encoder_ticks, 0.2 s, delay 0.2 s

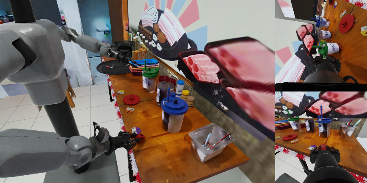R joints 54 -13 -141 111 59 23 7, 410 -338 35, 85 31 -42, 34 -94 0, 26. L joints 20 -14 33 -107 21 -5 3, 562 212 191, 74 -58 -35, -28 20 -94, 20. Camera 266 -771 590, 25 81 -53, 96 -29 -1
2660,1899,447,3315,2720,2308,2133,26,2271,1887,2420,826,2288,1989,2086,20

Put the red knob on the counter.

2540,1818,655,3384,2719,2201,2074,0,2339,1883,2455,818,2383,1982,1901,25
